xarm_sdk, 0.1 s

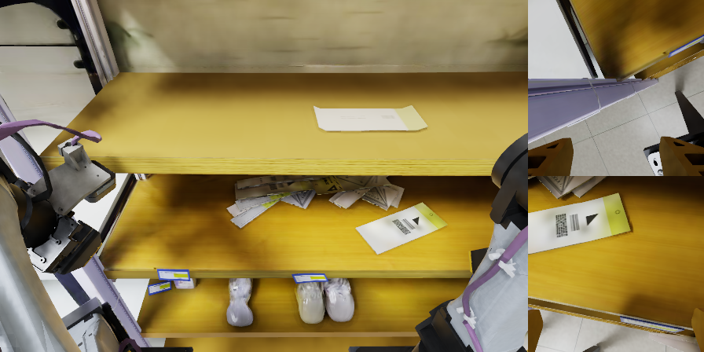R 162 -396 76, 75 18 -64, 19 -98 -5, 93. L 114 279 191, 49 11 -86, -42 -84 -34, 51. Camera -155 6 526, 76 1 -65, 0 -100 -1
right.set_servo_cartesian([162.0, -395.6, 76.0, -175.1, -50.2, 7.3])
right.set_gripper_position(850)
left.set_servo_cartesian([113.8, 278.9, 190.8, -158.5, -21.7, -34.6])
left.set_gripper_position(468)

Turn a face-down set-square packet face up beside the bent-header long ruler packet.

right.set_servo_cartesian([203.2, -391.7, 76.8, -176.9, -60.5, 13.3])
left.set_servo_cartesian([110.7, 258.9, 185.8, -162.1, -22.3, -35.4])
left.set_gripper_position(461)
